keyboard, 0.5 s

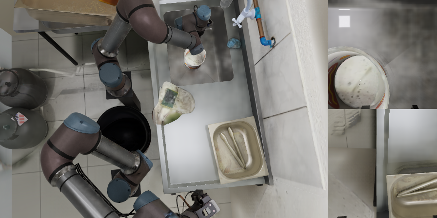R 166 933 -245, 47 88 6, -10 -2 99, 87. L 210 1399 677, 1 100 -1, -10 1 99, 45. Camera 1343, 0 99 15, 100 0 0

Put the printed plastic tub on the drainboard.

L> d1 f65 s1
